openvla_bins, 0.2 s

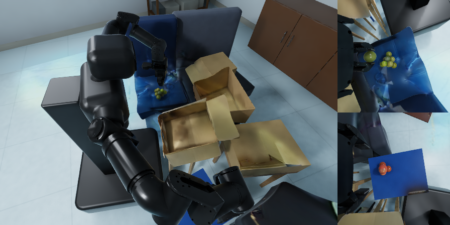R 209 427 818, -1 60 80, -30 -77 57, 105. L -55 -225 1357, 2 60 80, 19 -79 59, 36. Camera 1126, 0 -60 -80

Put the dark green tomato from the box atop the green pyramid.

128 128 128 128 128 128 255 124 130 163 129 130 132 80
